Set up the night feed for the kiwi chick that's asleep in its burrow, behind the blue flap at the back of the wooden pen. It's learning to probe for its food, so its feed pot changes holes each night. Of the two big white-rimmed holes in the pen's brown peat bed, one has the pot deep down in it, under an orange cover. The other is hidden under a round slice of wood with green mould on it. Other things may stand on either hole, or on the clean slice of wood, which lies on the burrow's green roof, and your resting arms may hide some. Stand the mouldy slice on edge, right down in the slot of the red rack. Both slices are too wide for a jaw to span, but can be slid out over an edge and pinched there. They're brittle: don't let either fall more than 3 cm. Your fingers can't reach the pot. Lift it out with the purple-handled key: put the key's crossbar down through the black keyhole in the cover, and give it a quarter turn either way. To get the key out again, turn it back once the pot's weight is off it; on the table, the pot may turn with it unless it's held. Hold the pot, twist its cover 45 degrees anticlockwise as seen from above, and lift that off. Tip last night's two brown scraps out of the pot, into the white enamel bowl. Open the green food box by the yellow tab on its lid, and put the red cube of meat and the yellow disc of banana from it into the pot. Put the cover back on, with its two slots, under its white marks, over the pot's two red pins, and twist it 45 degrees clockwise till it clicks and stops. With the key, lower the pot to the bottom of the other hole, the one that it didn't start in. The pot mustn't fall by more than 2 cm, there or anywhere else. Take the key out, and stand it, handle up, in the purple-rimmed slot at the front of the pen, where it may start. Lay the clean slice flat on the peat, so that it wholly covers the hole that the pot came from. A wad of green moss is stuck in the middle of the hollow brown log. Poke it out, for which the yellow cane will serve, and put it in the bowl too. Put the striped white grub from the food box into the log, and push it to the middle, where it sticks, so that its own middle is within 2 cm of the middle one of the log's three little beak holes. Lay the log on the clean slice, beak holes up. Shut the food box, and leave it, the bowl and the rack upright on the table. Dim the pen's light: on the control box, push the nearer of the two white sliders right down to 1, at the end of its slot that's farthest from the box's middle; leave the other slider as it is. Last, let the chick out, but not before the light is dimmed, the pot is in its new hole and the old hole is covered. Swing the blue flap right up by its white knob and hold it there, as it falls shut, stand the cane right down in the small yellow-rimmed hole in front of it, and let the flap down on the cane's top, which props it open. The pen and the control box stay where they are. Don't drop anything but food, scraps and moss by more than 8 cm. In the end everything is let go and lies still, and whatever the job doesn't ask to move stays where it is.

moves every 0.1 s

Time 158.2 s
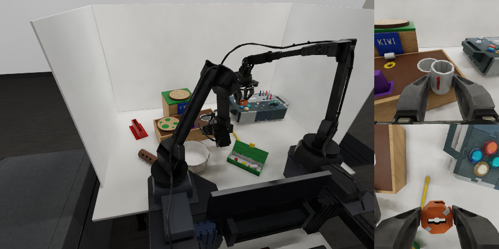C536 R577621466500600500410500457044 L536638446490519598599500510037

R521503504 L487490472502486499490
R508503500 L482489469503482499490
R500504498 L488491477502488500490
R498504498 L489491476502488500490
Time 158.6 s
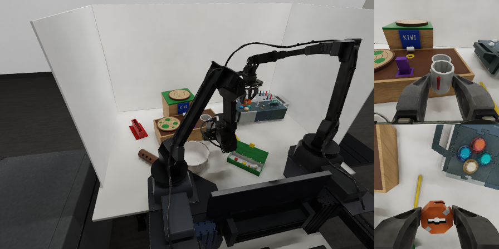C536 R579621467500600500409500458044 L532637438475518595597499526037

R498504498 L483491472502484499490
R498504498 L488492477502488499490
R499503498 L489492475501488500490
R498504498 L484492471501486500490
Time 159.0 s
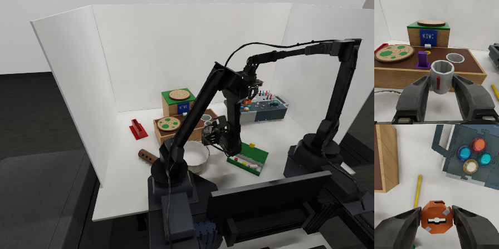C536 R579621467500600500409500458044 L526635429459518589591498542037

R498503498 L487493475501488500490
R499504498 L488493474501489500490
R499503499 L486493475501488500490
R499503499 L486493475501488500490
